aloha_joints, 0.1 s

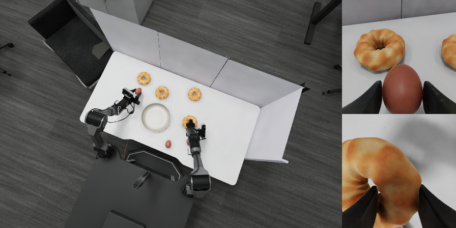R joints 26 97 -56 -2 29 92, 345 -148 100, 36 17 -92, -84 -37 -40, 39. L joints 3 111 -38 24 -42 -9, 435 285 68, 84 -19 -50, -22 -98 0, 41. Camera 143 -98 1387, 18 8 -98, 40 -92 0
[0.046, 1.933, -0.660, 0.412, -0.728, -0.159, 0.41, 0.455, 1.689, -0.981, -0.029, 0.499, 1.609, 0.39]

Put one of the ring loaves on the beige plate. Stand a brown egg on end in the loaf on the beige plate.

[0.046, 1.933, -0.660, 0.412, -0.728, -0.159, 0.37, 0.643, 1.820, -1.186, -0.043, 0.591, 1.619, 0.34]
